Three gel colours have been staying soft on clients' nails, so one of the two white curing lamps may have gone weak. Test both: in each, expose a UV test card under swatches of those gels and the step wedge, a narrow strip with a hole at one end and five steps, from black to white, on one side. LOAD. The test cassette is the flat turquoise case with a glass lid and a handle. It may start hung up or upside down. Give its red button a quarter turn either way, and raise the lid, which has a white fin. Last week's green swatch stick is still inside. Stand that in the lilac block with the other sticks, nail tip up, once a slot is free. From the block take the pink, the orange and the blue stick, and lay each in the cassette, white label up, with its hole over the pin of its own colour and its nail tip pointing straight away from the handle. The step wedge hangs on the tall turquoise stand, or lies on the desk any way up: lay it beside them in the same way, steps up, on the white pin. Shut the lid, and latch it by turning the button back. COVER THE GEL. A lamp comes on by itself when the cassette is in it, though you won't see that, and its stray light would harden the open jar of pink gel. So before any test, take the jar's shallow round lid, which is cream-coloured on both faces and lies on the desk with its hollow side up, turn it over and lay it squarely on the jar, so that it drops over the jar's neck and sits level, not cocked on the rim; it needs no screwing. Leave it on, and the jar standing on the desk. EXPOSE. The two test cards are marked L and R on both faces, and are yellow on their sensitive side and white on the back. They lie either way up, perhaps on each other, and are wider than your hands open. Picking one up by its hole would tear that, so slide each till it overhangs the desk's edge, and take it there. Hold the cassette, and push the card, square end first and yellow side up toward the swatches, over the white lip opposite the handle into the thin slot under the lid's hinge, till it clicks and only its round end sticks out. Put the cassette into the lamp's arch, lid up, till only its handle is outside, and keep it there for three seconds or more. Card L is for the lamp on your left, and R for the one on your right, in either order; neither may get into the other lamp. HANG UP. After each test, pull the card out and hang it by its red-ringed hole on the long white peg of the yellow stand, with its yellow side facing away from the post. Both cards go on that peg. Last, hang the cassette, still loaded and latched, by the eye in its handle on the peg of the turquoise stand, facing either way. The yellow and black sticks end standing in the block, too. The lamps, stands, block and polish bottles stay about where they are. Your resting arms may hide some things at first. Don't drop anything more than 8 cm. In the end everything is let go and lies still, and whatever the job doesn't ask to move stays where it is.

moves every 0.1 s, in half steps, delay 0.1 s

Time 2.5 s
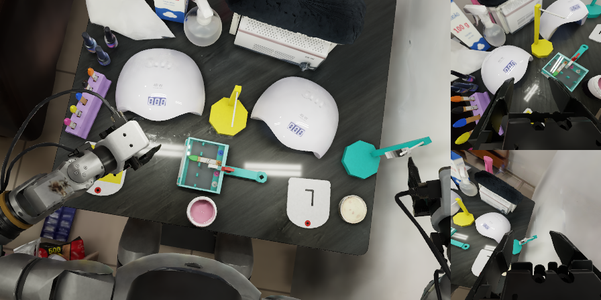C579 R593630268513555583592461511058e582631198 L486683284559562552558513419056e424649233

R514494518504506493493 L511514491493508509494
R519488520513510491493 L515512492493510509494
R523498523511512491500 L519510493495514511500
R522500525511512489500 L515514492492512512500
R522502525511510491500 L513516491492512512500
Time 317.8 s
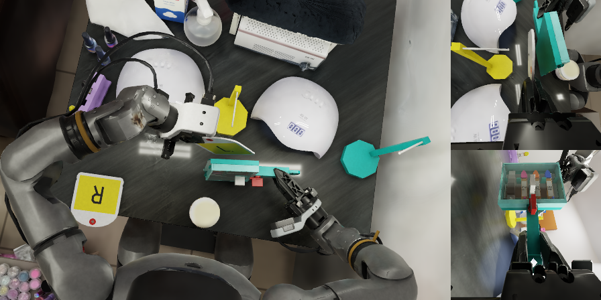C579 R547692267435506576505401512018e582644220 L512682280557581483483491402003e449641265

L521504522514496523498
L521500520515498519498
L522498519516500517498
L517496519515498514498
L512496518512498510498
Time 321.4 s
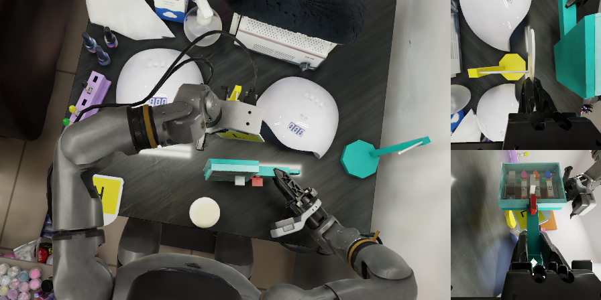C579 R547692267435506576505401512018e582644220 L521684287535594496484502401003e468636270

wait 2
L499502502
L498502501498500501498
L499502504
L501502504
L505498505
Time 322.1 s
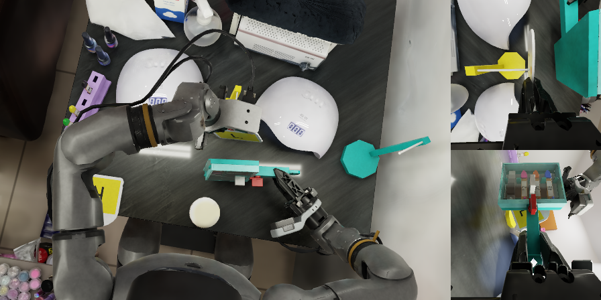C579 R547692267435506576505401512018e582644220 L521685287534594495484500401003e468636270

L505498505
L502498507
L504496507
L504496507
L504496509
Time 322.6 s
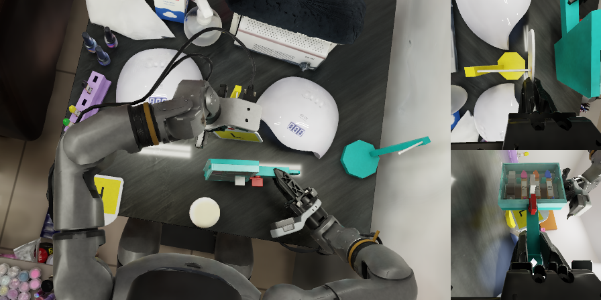C579 R547692267435506576505401512018e582644220 L521686287534594493484498401003e469636270

L504494509
L502494509
L502496507
L502496507
L502496507
L503496505
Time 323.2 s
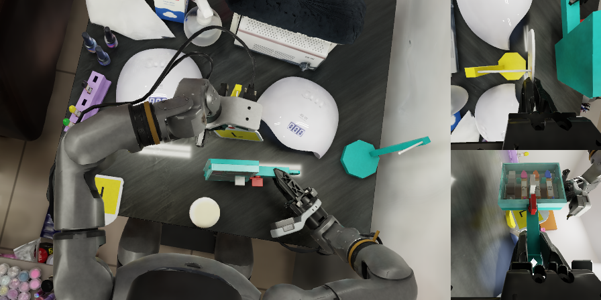C579 R547692267435506576505401512018e582644220 L521686288534594493483498401003e469636270

L501496504
L501498502
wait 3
L500498500
L499498498
L499496496
L499496496
L498496493
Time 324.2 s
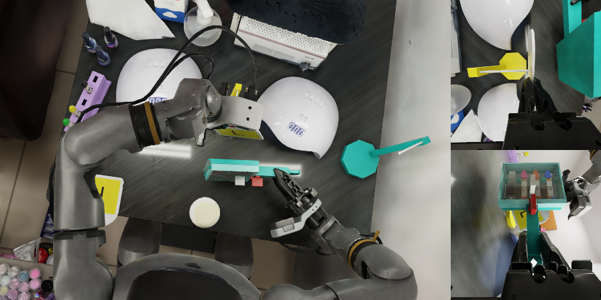C579 R547692267435506576505401512018e582644220 L521685289534594495484501401003e469636270

L499498489
L499498489
L501500490
L500500492
L500500492
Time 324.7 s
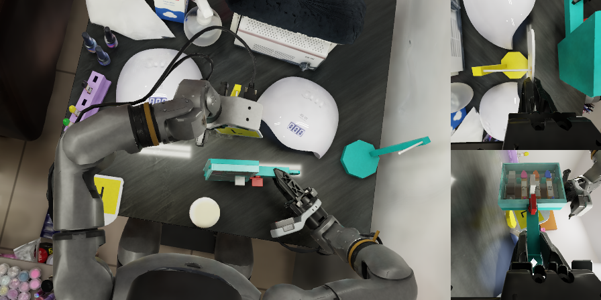C579 R547692267435506576505401512018e582644220 L521685289533594497484502401003e469636270

L501500490
L502500492
L502500494
L501500496
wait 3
L502498501
L503498503
L502498507
L504498509
L503498513
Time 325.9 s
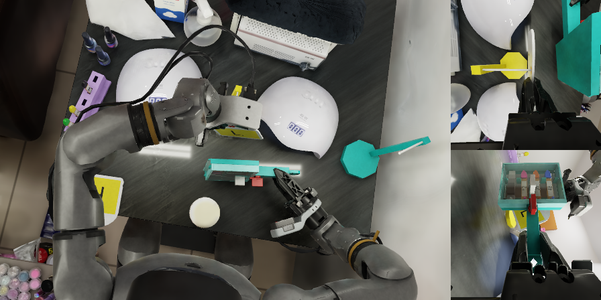C579 R547692267435506576505401512018e582644220 L521685288534594494484499401003e469636270

L504500516
L503498519
L502500523508500502498
L499500527508500502498
L498500529508498502498
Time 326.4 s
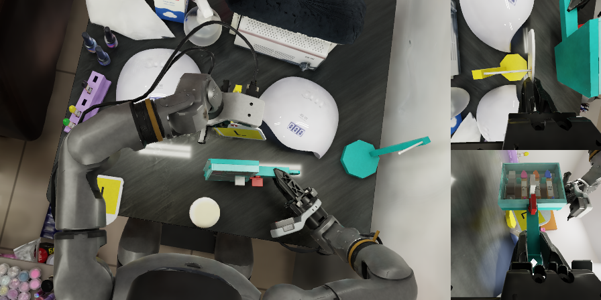C579 R547692267435506576505401512018e582644220 L522684289535593491483497402003e470636270

L498500522508498502498
L497500518508498502498
L496500513507500504498
L496500513507500504498
L496500513507498504498
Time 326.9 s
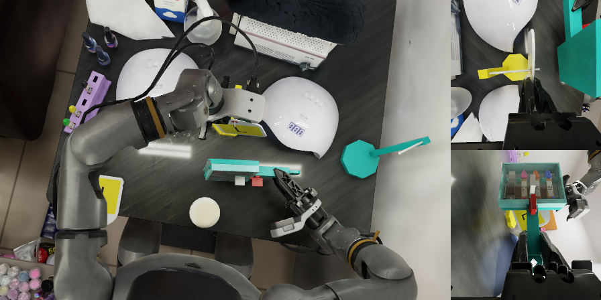C579 R547692267435506576505401512018e582644220 L522684291535593491483497402003e471636270

L496500513508498502498
L497500512506498502498
L498500508
L496500505
hold
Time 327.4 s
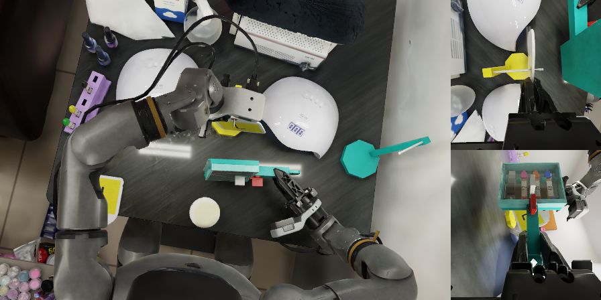C579 R547692267435506576505401512018e582644220 L522684292534594494483500401003e472636270

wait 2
L500500506
L503500513
L503500518
L504500516
L504498514
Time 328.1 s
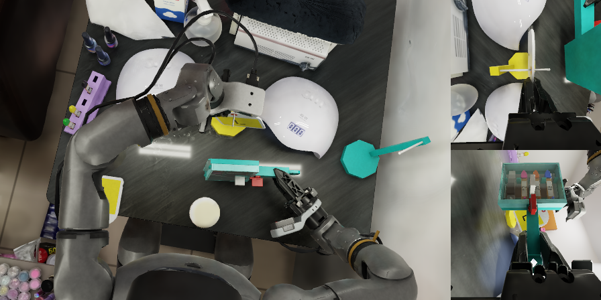C579 R547692267435506576505401512018e582644220 L522684295534594495484500401003e473636270

L504498516
L506498516
L506498516
L505498512502500501514
L503498505502502501510
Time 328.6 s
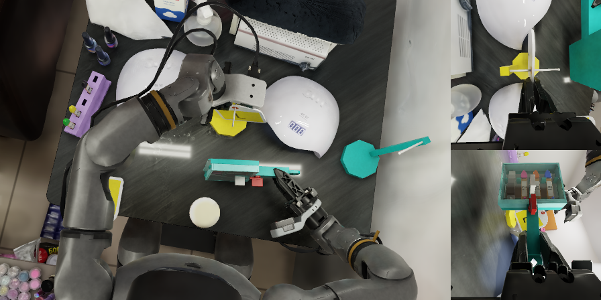C579 R547692267435506576505401512018e582644220 L523684298534594494484500401004e476636270

L502500499500502500506
L502504494
L500506494
L500506494
L495492495
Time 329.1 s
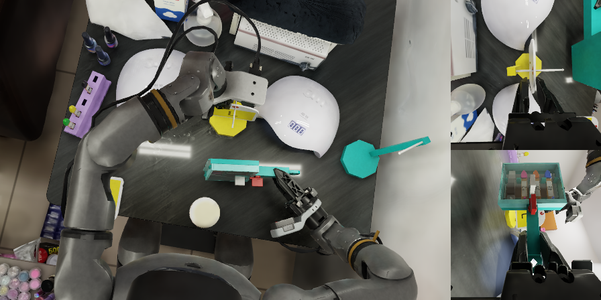C579 R547692267435506576505401512018e582644220 L523683299534594496484502401013e476635270

L490480497
L488470499
L488466499
L488466499498500499507
L490464499498500499507
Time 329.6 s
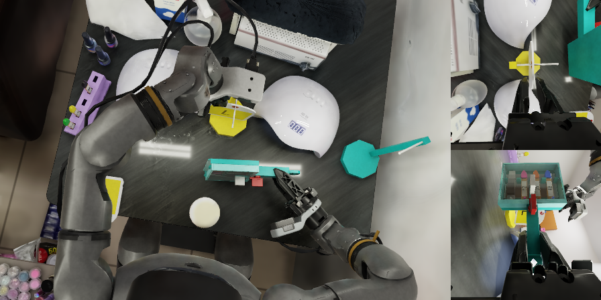C579 R547692267435506576505401512018e582644220 L521679299534594495484501401014e474633270

L491474504499504483505
L489486509500506469500
L492492506502510457500
L500492500502512455500
L503488497503512453500
